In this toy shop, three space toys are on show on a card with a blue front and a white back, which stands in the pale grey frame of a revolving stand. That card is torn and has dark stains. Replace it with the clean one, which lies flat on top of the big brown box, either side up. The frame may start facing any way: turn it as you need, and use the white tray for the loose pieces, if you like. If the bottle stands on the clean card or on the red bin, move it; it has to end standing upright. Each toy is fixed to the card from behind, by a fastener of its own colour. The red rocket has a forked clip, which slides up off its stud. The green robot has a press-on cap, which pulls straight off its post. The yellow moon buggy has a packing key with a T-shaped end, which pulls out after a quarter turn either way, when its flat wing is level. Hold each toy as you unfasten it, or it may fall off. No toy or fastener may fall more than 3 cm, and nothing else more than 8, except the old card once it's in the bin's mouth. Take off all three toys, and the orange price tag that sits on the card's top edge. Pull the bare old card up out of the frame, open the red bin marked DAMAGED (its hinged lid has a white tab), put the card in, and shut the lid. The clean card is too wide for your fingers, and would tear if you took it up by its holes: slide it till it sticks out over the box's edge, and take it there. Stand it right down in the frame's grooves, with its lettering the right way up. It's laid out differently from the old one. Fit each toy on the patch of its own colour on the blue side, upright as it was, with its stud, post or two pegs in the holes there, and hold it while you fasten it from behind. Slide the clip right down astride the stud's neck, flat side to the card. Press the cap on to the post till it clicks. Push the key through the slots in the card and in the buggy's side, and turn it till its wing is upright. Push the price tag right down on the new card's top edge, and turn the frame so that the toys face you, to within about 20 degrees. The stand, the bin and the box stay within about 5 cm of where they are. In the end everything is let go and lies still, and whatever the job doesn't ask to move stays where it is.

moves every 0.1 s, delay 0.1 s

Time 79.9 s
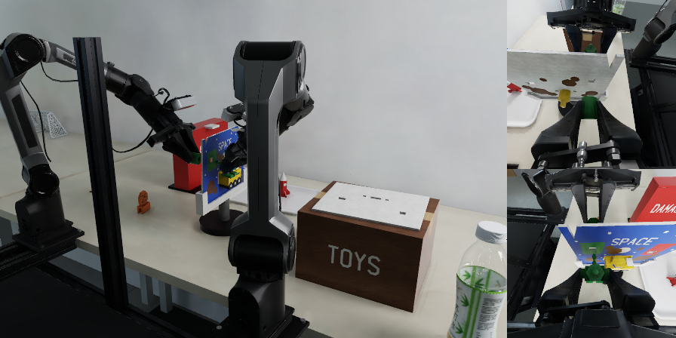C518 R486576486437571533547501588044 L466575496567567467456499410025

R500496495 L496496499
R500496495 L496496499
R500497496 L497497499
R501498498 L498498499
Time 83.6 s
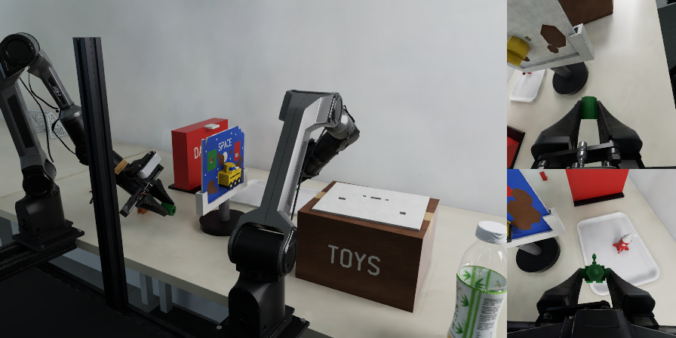C518 R526600525449574544568503573044 L450606492574567502465541415025

R510523525501504498490 L500508493487498498490
R505526516500503498490 L501507493485498498490
R502528510 L501507494484497498490
R501529508 L501507494483496499490
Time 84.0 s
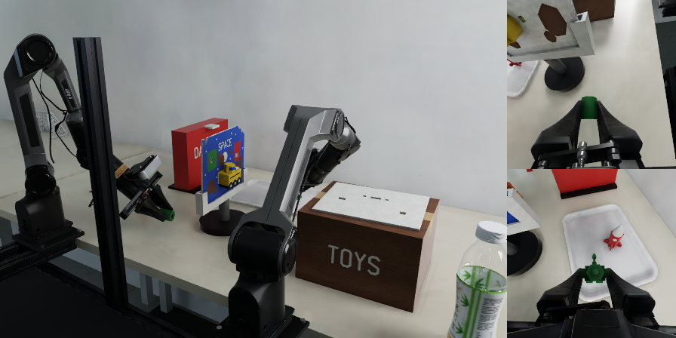C518 R530610532452575546571502571044 L449610491574567495469527409025

R500520507 L502507493480496498490
R499510507 L502508494477495498490
R499503506 L503509494482496498490
R498502506 L505508494489498497490
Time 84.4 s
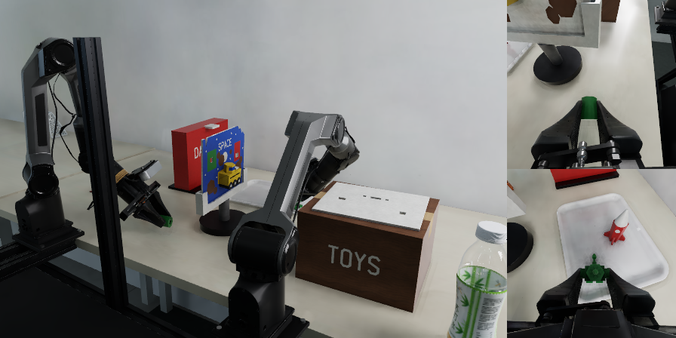C518 R530616532453576545571502571044 L447614490573567486474508404025

R498502506 L507507497494499497490
R498502506 L507506499497499496490
R499502505 L507505500497500496490
R500501503 L507505500498500496490
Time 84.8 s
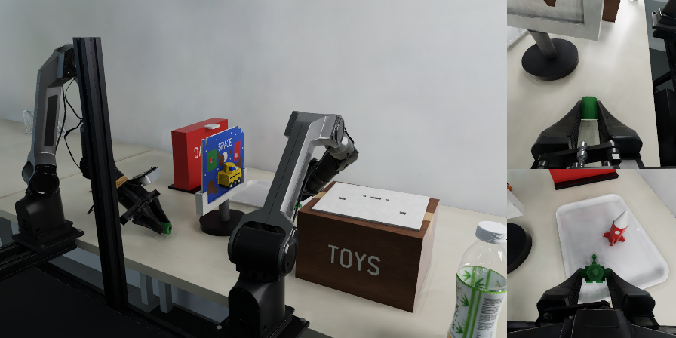C518 R530616533453575546571501570044 L447618489573566482475501403025

L506505500498499497490
L507503501499499497490
L506501501499499497490
L505501501
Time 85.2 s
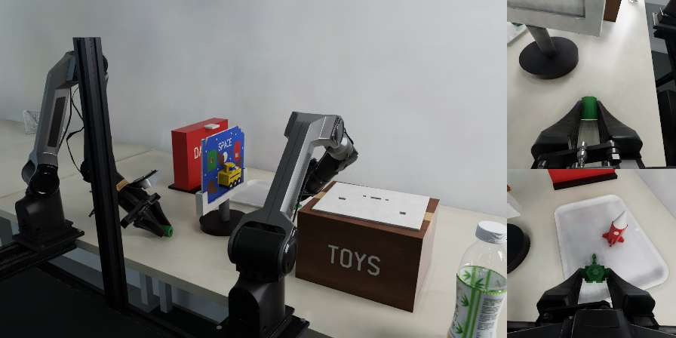C518 R530616534453575547571501570044 L448620489574565482476500403026

L504501501
L504501501
L504500501
L504500500
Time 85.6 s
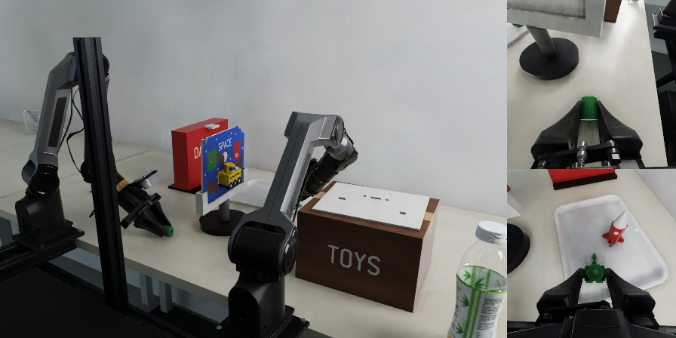C518 R530616534453575547571501570044 L448620489575564482476501403026

L503501500
L502500500
hold
hold
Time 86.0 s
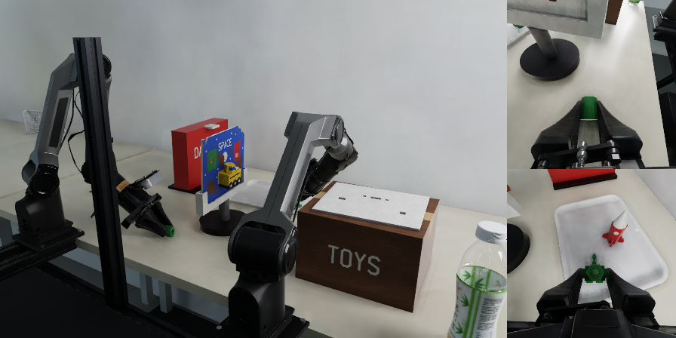C518 R530616534453575547571501570044 L449620489575563482476500403026

hold
R500500500500500500540 L500500500500500500520
R500500500500500500540 L500500500500500500519
R500500500500500500533 L500500500500500500516
